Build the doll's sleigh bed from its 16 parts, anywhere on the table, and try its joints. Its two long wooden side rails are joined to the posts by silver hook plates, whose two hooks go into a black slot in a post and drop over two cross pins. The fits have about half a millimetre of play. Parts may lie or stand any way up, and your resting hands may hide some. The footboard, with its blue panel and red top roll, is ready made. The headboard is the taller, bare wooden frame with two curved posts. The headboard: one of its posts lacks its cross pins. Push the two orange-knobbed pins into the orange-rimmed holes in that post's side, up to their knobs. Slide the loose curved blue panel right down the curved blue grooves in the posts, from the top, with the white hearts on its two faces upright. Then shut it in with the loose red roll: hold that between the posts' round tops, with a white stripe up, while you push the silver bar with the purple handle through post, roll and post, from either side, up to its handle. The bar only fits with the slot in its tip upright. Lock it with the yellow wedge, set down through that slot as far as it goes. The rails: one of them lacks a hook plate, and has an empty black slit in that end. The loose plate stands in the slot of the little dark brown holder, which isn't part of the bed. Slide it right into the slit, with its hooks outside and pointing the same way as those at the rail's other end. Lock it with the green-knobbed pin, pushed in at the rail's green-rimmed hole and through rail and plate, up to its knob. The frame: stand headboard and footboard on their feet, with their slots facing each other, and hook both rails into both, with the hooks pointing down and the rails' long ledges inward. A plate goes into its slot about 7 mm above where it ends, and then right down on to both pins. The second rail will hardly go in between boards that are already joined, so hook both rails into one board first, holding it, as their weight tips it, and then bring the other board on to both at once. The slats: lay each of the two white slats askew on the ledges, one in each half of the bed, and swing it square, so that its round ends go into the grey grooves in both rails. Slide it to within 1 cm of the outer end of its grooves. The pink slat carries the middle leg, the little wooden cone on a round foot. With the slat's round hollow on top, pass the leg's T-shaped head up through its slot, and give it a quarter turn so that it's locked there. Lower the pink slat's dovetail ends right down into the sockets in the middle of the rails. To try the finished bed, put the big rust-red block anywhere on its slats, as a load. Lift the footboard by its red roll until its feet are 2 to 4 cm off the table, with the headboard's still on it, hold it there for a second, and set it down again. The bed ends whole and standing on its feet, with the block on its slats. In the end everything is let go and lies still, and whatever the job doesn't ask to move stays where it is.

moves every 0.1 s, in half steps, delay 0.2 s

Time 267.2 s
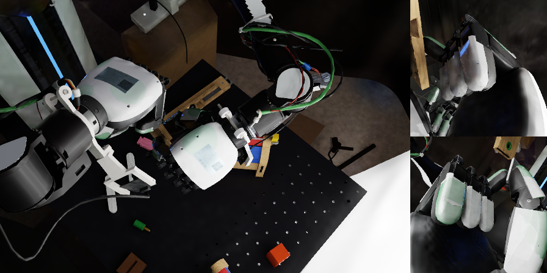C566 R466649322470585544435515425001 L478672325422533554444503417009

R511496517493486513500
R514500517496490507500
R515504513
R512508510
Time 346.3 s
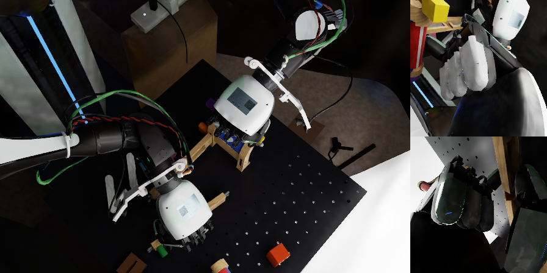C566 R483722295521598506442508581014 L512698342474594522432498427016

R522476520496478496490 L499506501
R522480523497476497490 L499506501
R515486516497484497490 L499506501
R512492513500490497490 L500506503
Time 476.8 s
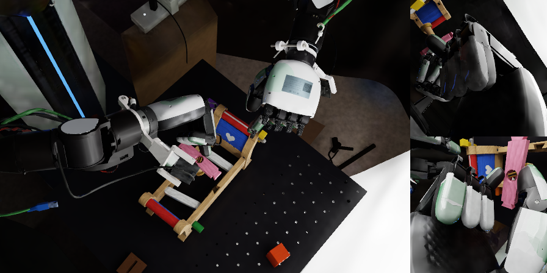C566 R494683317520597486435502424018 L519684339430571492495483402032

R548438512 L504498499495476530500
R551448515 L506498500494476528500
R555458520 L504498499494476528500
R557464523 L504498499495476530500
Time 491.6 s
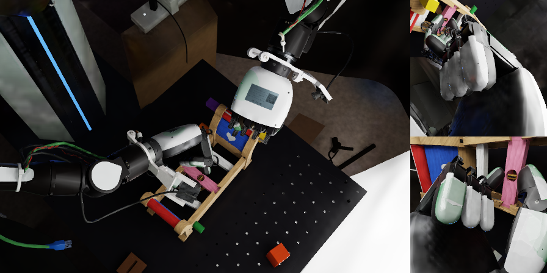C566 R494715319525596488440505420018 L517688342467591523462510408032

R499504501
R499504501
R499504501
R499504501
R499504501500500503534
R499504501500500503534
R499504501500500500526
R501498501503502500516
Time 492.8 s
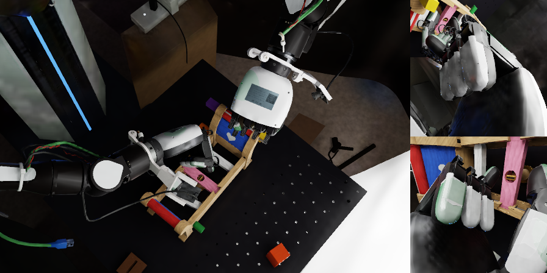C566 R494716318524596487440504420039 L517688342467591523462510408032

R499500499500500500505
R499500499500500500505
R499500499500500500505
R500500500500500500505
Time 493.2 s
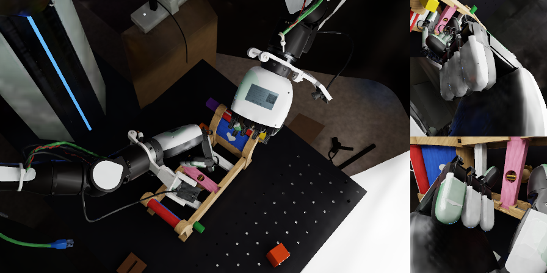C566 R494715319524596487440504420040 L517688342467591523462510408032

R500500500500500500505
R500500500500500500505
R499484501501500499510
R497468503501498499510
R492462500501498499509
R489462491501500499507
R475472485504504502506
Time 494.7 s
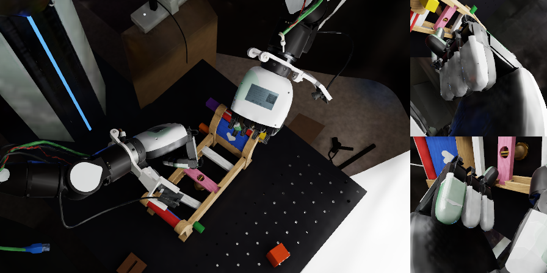C566 R485711318518598496438508422045 L517688342467591523462510408032

R507500502496500498505
R506500500496500498505
R508500503496500498505
R507502504497500500505
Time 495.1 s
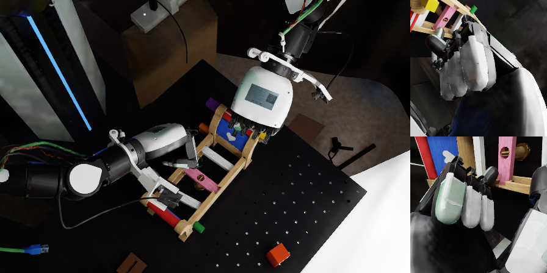C566 R485711318519598496437509423046 L517688342467591523462510408032

R508500503496500498505
R508500503
R506500503
R506500503
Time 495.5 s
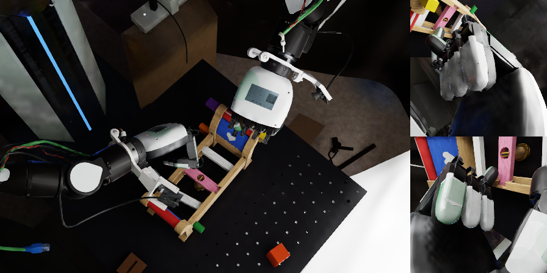C566 R486711318519598496437509423046 L517688342467591523462510408032

R506500503
R506500503
hold
hold
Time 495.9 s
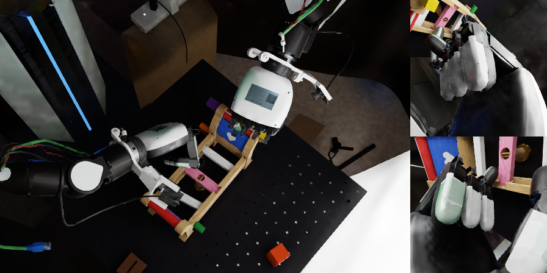C566 R486711319519598495437509423046 L517688342467591523462510408032

hold
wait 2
R507490493
R516478488501498499500
R530476479
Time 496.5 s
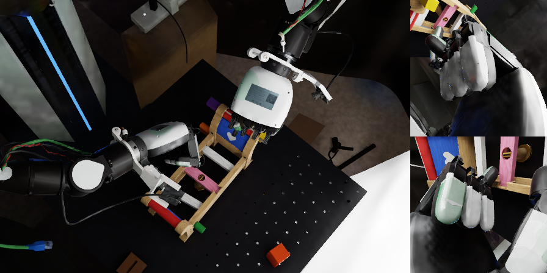C566 R487711319519598494437508423046 L517688342467591523462510408032

R539480466503500494500
R529488472
R523500475
R522506479
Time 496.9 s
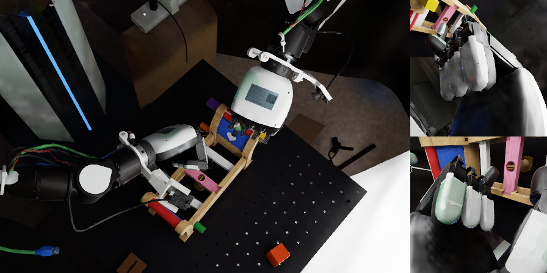C566 R491709316520598495438509422046 L517688342467591523462510408032

R519504482
R512508486
R509510492
R504508493
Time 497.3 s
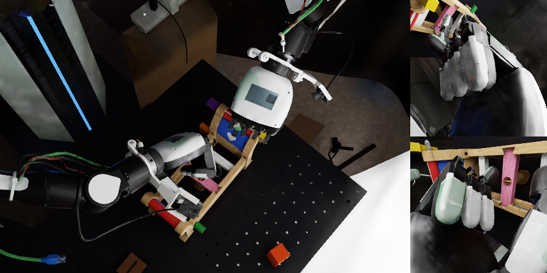C566 R495710313521598495438510422046 L517688342467591523462510408032

R497502489
R493502484500502500500
R491500481
R489500477
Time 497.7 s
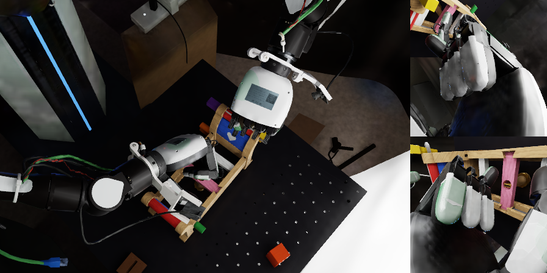C566 R496711313522598497439511422046 L517688342467591523462510408032

R488502476
R488502478
R489502480
R492502480
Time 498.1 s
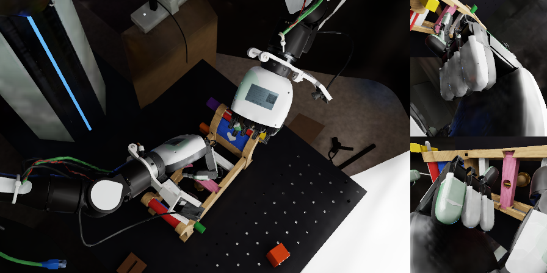C566 R495710313523597497440512421046 L517688342467591523462510408032

R493502481
R492502483
R493502484
R496502487
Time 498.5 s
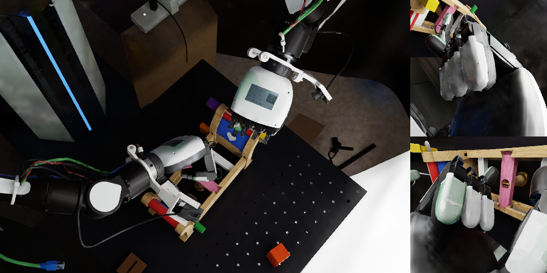C566 R495710312522597497439512421046 L517688342467591523462510408032

R497502491
R499502493
R499500493
R499500496
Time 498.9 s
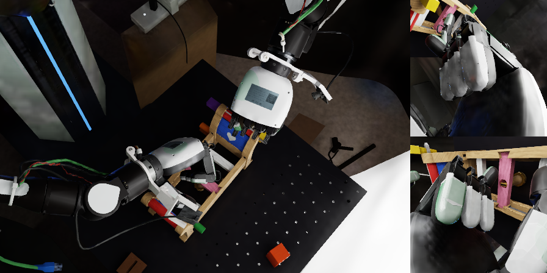C566 R494710311522598497439512422046 L517688342467591523462510408032

R499500496
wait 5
R499500499 L517500509
R496500496 L533498521
R497500497 L547496529
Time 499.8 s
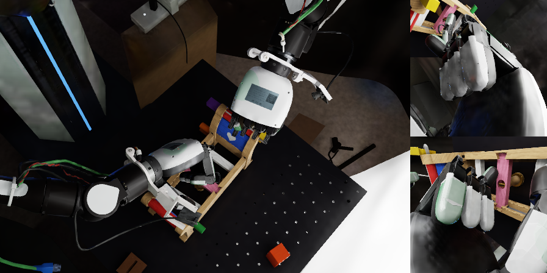C566 R494711310522598497438511422046 L517688342467592523462510408032

L553494532
R503484503 L550494529
R506468506501498499500 L546494528
R516458502506502497500 L542494526
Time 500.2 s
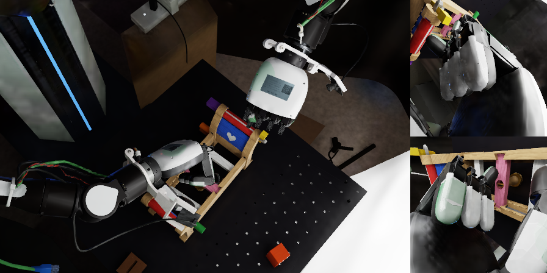C566 R494711309521598496438510422046 L525687347468592524461510408032

R527450505507504496500 L540494525
R538462499513512499500 L525496515
R548472495518520502500 L510498504
R554484490521526505500
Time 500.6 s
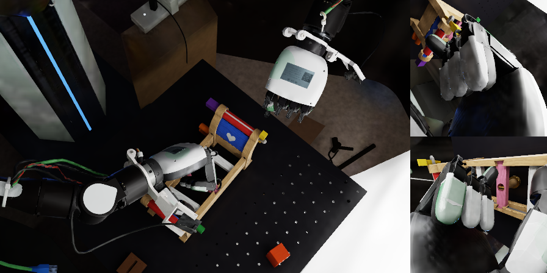C566 R495707306518598496433510426046 L534686352468592523463510408032

R557488496523526503500 L496498498
R558488497524526502500
R558490497524528502500
R558490497523528503500
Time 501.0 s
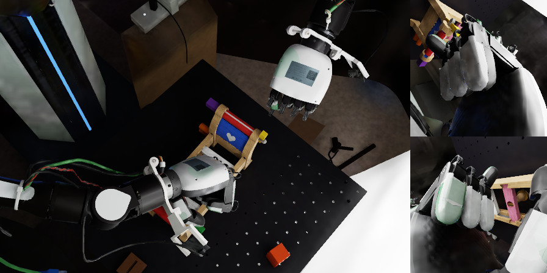C566 R501705299513599505418514445046 L534686352467592523463510408032

R557492498523528503500
R555490500523526501500
R552490500524528499500
R551492501524528499500
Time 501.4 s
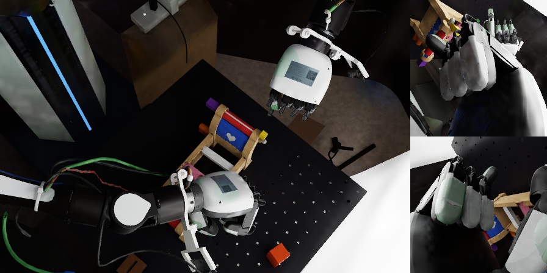C566 R509706293512598517407517468046 L534686352467592523463510408032

R550492500523528501500
R548492501524528499500
R548490501523526498500
R544492502524528496500
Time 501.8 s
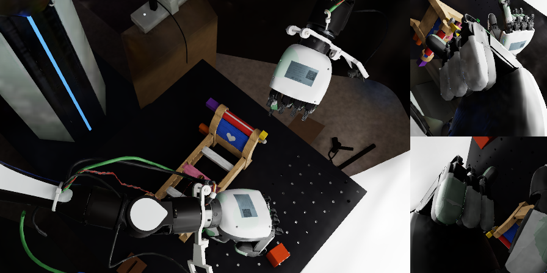C566 R515707287515595528402517495046 L534686352467592523463510408032

R541492502521528496500
R538492505524528496500
R537492504523526495500
R532496502523526495500
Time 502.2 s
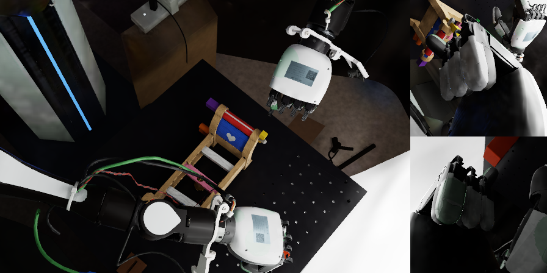C566 R520707283523590537404516521046 L534686352467592523463510408032

R528500503526528495500
R525500506524528493500
R525498506524528493500
R522498509524528493500
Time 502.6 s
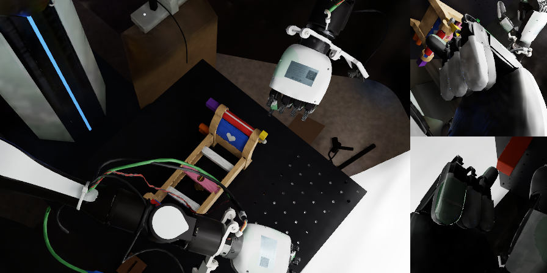C566 R523708278535583544412514545046 L534686352467592523463510408032

R522500509524528491500
R520504512524526491500
R514508512521524493500
R517514517521524493500
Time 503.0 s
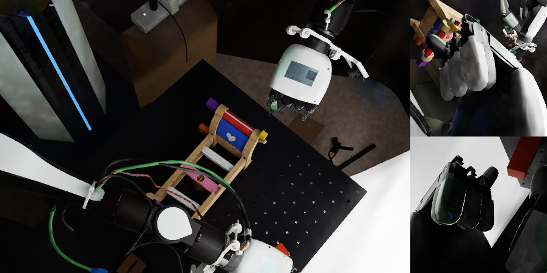C566 R525709275550574546426508567047 L534686352467592523463510408032

R519516520519520493500
R519510526511508495500
R520506533507498496500
R522506534506494497500
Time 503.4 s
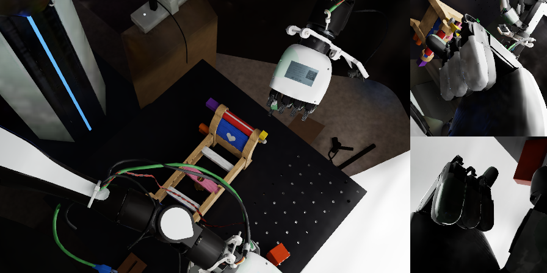C566 R525712272561567544440502580047 L534686352467592523463510408032

R523506533506494497500
R525506535506494497500
R525506537506494497500
R525504537506494497500
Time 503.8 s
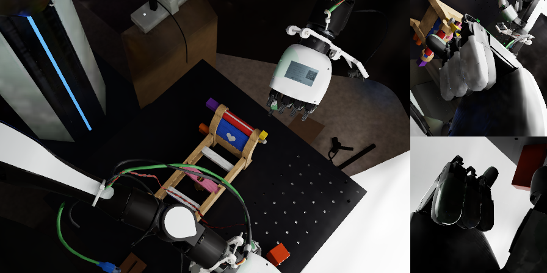C566 R526715273562566543442501581047 L534686352467592523463510408032

R520500536504494496500
R519494532504494496500
R515494527504492499500
R516492529504492499500
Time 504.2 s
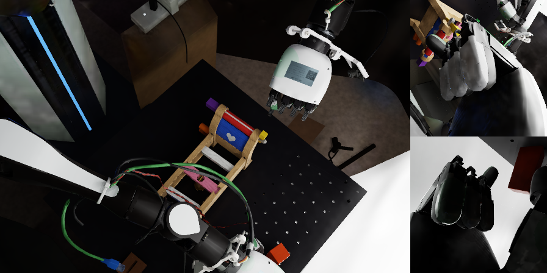C566 R527716274562565543442501582047 L534686352467592523463510408032

R516492529504494496500
R514494523503494497500
R507496516
R504496507
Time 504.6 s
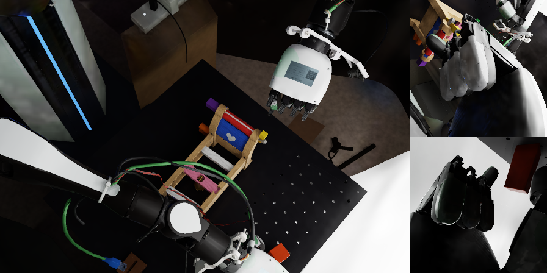C566 R528716276562565545441501581047 L534686352467592523463510408032

hold
hold
hold
hold
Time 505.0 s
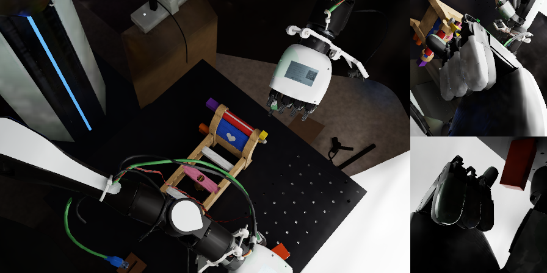C566 R529716277561564546440500580047 L534686352467592523463510408032

R503508500500502500500
R504514504500504500500
R507516507499504501500
R504514507
R507512507500504500500
R507512504
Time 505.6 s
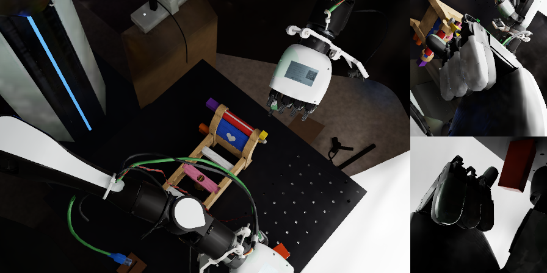C566 R530717278562564545441500581047 L534686352467592523463510408032

R508516506499504501500
R506512506
R506506506500502500460
R501504501500502500460
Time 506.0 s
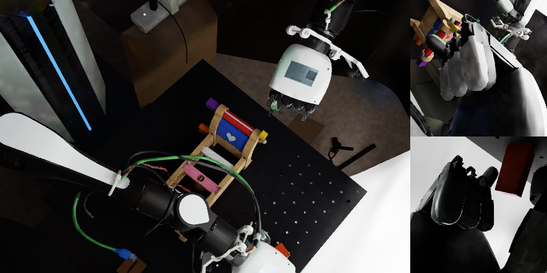C566 R531719279563564544443501582047 L534686352467592523463510408032

R499504499500502500463
R497502497500500500477
R497502497499500501477
R497502497499500501477
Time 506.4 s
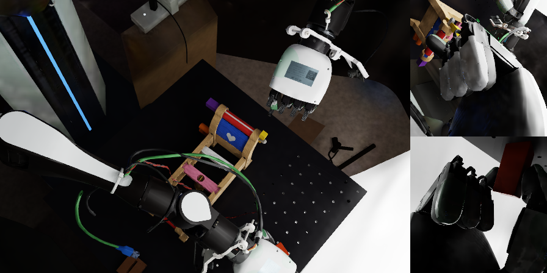C566 R532719280564564543443501582028 L534686352467592523463510408032

hold
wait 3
R501480501
R503460503
R501450510497500503490
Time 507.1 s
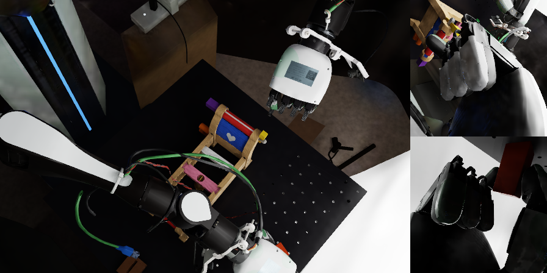C566 R531719280563564543443501582027 L534686352467592523463510408032

R500444514491498505490
R490450524483496514490
R481458532477494519490
R474464542477494522490
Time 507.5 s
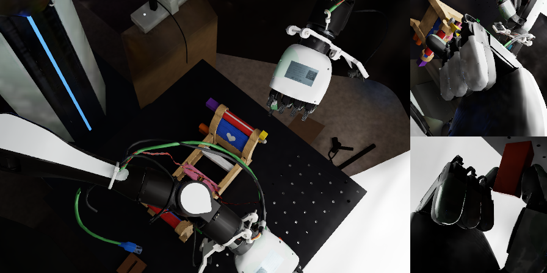C566 R530713281558571540442502582027 L534686352467592523463510408032

R466468546477492525490
R461472546478492526490
R458472543478492526490
R457474541477492528490
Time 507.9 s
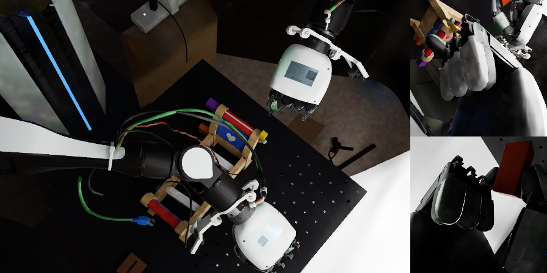C566 R523708288542587528438505578027 L534686352467592523463510408032

R455474543477490528490
R456476547477490525490
R459478550477490525490
R456482547474490528490
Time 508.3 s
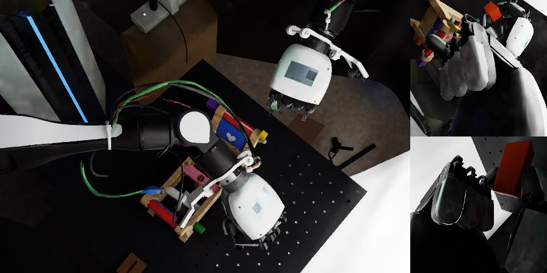C566 R513705294521597513432505573027 L534686352467592523463510408032

R454486544474490528490
R458488551475490526490
R456490553474490528490
R455494551474490528490
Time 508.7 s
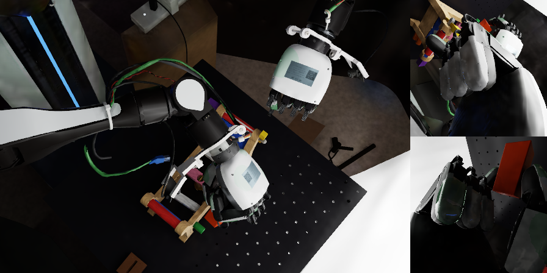C566 R503702300501600496428504569027 L534686352467592523463510408032

R458498551477490528490
R478500538485492517490
R482500534487494512490
R478496529484494515490
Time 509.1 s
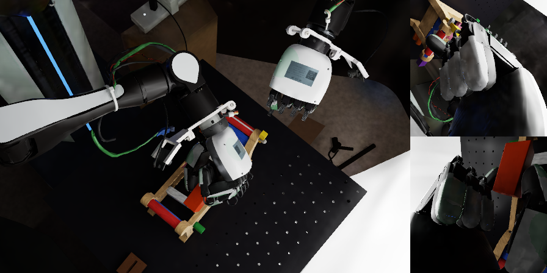C566 R494701307483596479424501565027 L534686352467592523463510408032

R480496525488496514490
R488508522494496508490
R491516514494496506490
R494512508496498504490
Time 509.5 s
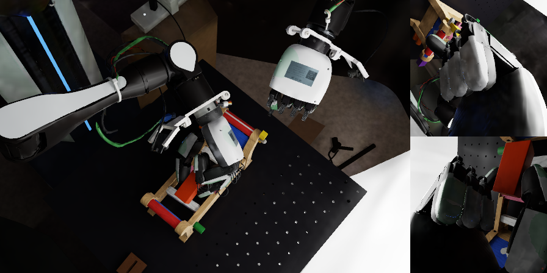C566 R490701311475592470422499563027 L534686352467592523463510408032

R498512507
R503512506
R506512503
R506512503
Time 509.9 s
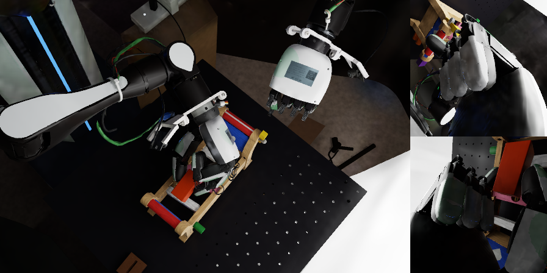C566 R489704312472590468422498562027 L534686352467592523463510408032

R504514504
R504508504
R504502502
R504498502
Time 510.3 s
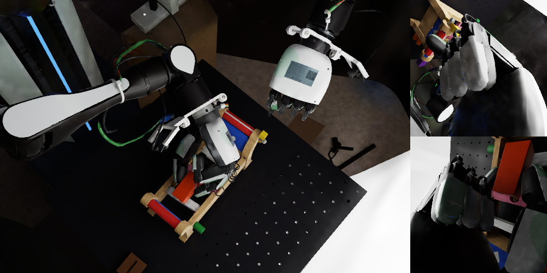C566 R489707312472590468422498563027 L534686352467592523463510408032

R504496502
R506496500
R506496500
R504496502
R503496500
R501498501
